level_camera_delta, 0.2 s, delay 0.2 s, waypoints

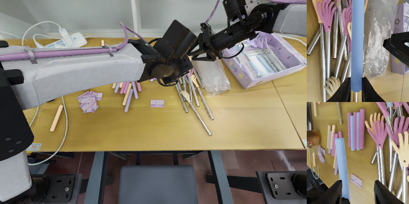R 149 388 391, -69 71 11, 72 69 10, 36. L 106 401 332, 48 72 51, 75 -63 18, 11. Camera 530, 1 89 45, 100 -1 0

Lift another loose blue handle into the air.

R496475498504498506501 L503494499502502498489
